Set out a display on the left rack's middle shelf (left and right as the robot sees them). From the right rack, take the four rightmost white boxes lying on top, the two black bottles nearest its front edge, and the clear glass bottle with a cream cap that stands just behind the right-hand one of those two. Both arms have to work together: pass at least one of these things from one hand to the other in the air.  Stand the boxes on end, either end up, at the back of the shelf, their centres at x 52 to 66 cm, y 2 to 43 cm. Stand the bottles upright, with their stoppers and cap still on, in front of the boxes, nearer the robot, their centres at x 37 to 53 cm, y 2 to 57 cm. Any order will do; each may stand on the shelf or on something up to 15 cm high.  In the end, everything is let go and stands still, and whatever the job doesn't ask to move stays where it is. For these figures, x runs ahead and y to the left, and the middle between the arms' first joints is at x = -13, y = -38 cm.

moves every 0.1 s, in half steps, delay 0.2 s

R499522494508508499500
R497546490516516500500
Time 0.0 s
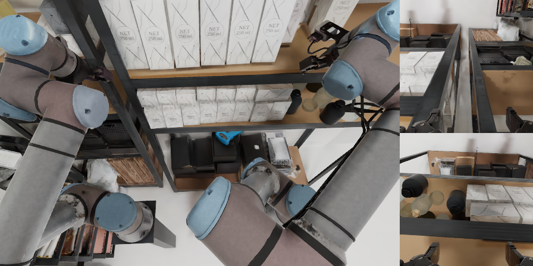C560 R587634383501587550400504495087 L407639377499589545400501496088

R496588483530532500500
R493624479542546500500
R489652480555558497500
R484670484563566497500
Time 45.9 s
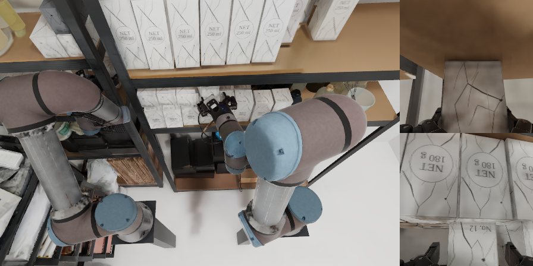C560 R504682400477530593403500476087 L379704455518535592402500519078

R483514550549498513500 L501500496500500500509
R483512564543496512500 L494492473500506500506
R486510575533494509500 L487482450500512500500
R490508573522490505500 L472468411496516501500
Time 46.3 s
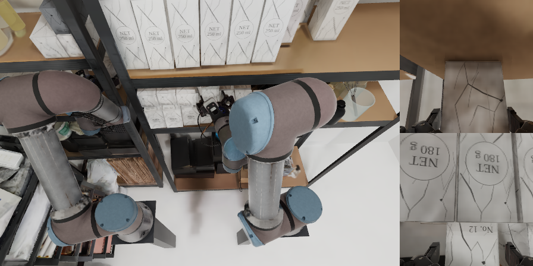C560 R503683403475516596403500475087 L379705455518535592402500520087

R494504570514488504500 L458458379492518503500
R497502554508488503500 L439454344479512507500
R499502540506490501500 L422452318466506511500
R498502526502494500472 L437454300467504520500
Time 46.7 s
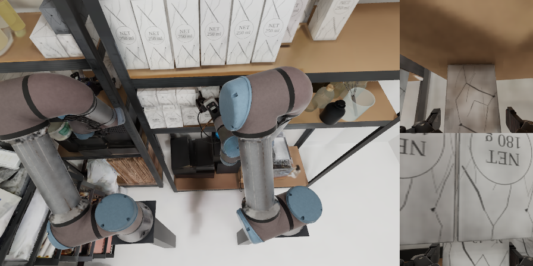C560 R501684412472505596404500472087 L376702446523537590403500525087

R500502516502496500473 L458458290468504528500
R499502508500498500473 L509468285483510538500
R499502504 L554476285494518546500
R500502502500500500482 L599482296507526551500
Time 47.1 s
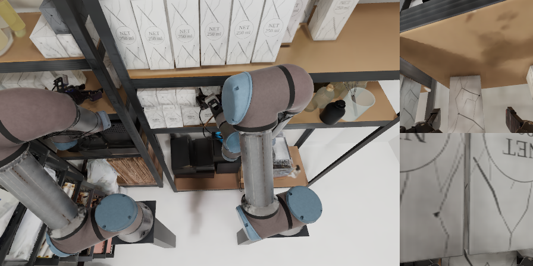C560 R501684415469503595405500469082 L369697423522550584404496528087

R500502500500500500482 L629486308519534555500
R505492491506502503482 L655482325529550556500
R508482483512506504490 L672478338535562555500
R513478465506520503490 L686470354543582552500
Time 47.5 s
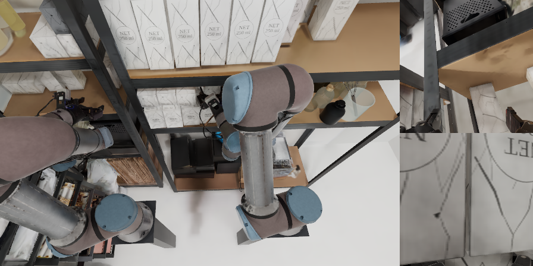C560 R501684416468503595405500468078 L378694399520553582410477537087

R517478450498532500490 L698462368550598549500
R521472408490536501490 L708456385555610542500
R526466370486536500490 L716450400559616538500
R528458328486530502490 L723450418560612534500
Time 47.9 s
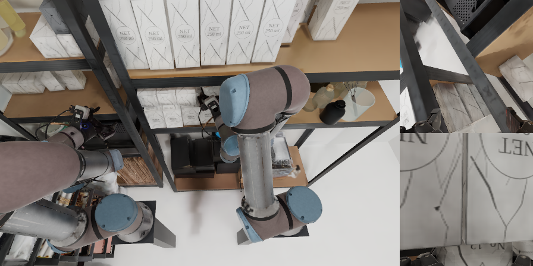C560 R503682413475501597403500475078 L400691381535546582432452556087

R530454298485524504490 L728450430562606533500
R520458283483518504490 L730452441561598529500
R511462275481512505490 L731456449561590527500
R486480292475506507490 L728458457559582524500
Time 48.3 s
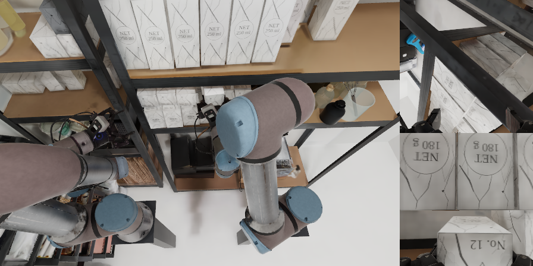C560 R505678395488507599401498488078 L427685371564536568471430565087

R466496310471500506490 L723462462558574522500
R443516359466500511490 L700466469552562517500
R425532401461502517490 L677470476546554514500
R429534446465506517490 L640476483537540509500
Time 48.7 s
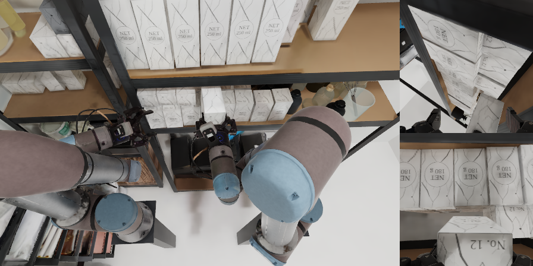C560 R504675370491516598401495491078 L454681366582529549500414551087

R436532479471510518490 L607480488529530506500
R454522494480508513490 L574486492520520505500
R469514502486508510490 L547490494514514502500
R482508502491504505490 L529494498508508501500
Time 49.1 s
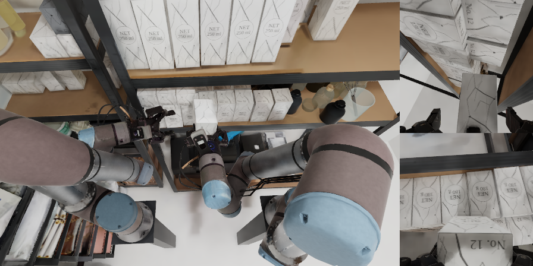C560 R495679361491530595401487494078 L472678364589526538513407535087

R490502501495502503490 L516496500506504501500
R496500499 L508496501
L504498501
hold
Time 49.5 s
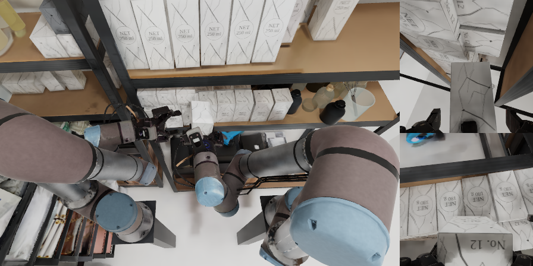C560 R493681362492534594401484497078 L476677363590526535515406530087

hold
hold
hold
hold
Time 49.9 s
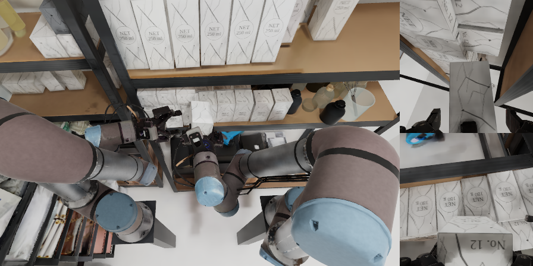C560 R492681362492534594401484497078 L477677363590525535515406529087

hold
L521506509496498501500
L542510518492498501500
L563516525492498503500
L577522531492498503500
L575522528494498501500
L569520526
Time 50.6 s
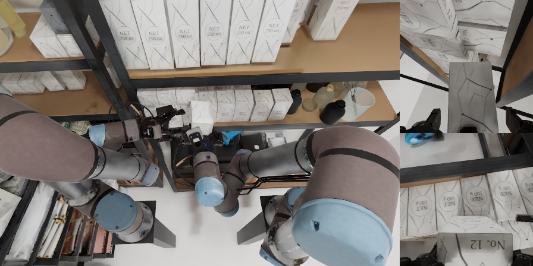C560 R492680362492534594401484497078 L481678365590526535515406531087

L552516519
L539512513
L525508509500500500473
L515506506500500500473
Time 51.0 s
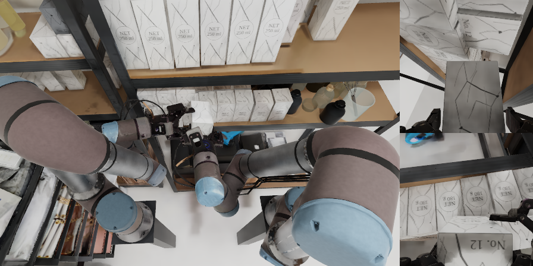C560 R492680362492534594401484497078 L489680368589528535516407533087

L508504503500500500473
L502502500
R498500500500500500514 L500500500500500500482
R498500500500500500509 L500500500500500500482
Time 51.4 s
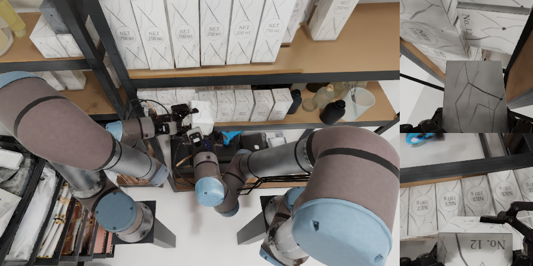C560 R493680362492534594401484498078 L491681369589528535516407533078

R498500500500500500509 L500500500500500500482
R498500498500500500509
R500488470500500500505
R502478444
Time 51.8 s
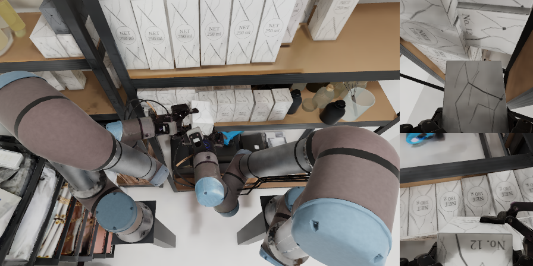C560 R493681362492534594401484498084 L491681369589527535516407533078

R509464408
R514456383
R542468399492496497500 L479502493488496498490
R567482422487494492500 L456506486478490497490
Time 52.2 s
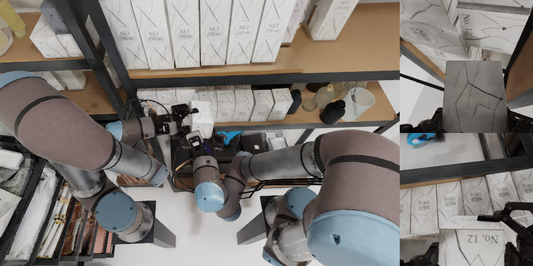C560 R493678356492534594401484498087 L491681369589527535516407533078

R612506465478490487500 L414510476456480494490
R647528500468486483500 L378514465441470492490
R663542534464490483500 L336520457421456487490
R664550555464496485500 L305522451407444483490
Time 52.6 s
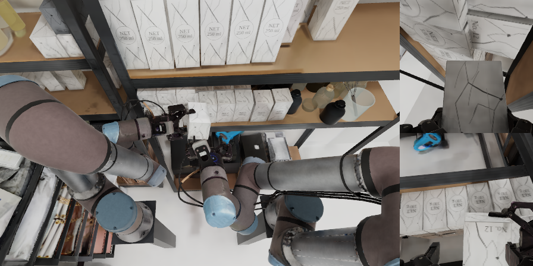C560 R500676346491539592401487496087 L486682368588530536513410541078

R650552567467502489500 L284526452402434476490
R637550573471506494500 L274526455401426472490
R627548578472510496500 L271526464406418465490
R622546581474512496500 L269524474411412459490
